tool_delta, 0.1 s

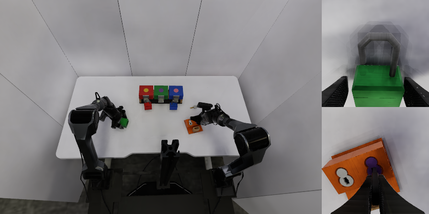R 247 932 445, -8 95 30, 99 11 -9, 7. L -216 982 455, 33 94 -8, 23 0 97, 65. Camera 1003, 2 86 50, 100 -2 0

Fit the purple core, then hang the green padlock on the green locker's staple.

R500501501501499551493 L500501500499500500460
